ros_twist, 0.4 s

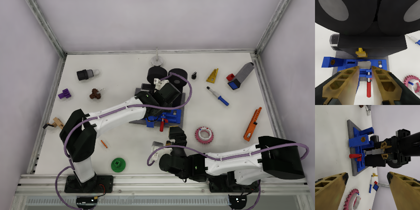R 171 -41 130, 90 26 -35, 39 -15 91, 79. L 329 -5 147, 63 -9 -77, -14 -99 1, 25. Camera -159 -4 966, 49 2 -87, 0 -100 -2

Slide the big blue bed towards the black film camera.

right_twist: {linear: {x: 0.000, y: 0.000, z: 0.000}, angular: {x: 0.00, y: 0.00, z: 0.00}}
right_gripper: {position: 0.080}
left_twist: {linear: {x: 0.000, y: 0.000, z: -0.002}, angular: {x: 0.00, y: -0.01, z: 0.00}}
left_gripper: {position: 0.000}
